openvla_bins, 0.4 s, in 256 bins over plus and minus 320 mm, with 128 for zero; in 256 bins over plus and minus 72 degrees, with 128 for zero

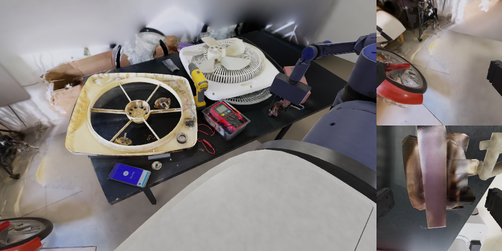R 460 -103 904, 1 60 80, 71 56 -43, 72. L -729 340 606, -55 -15 82, 73 -56 38, 82. Base. Head -43 53. Camera 739, 0 -60 -80

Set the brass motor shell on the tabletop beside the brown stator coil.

128 123 121 128 128 128 223 128 128 128 128 128 128 255 128 128 128 128 128
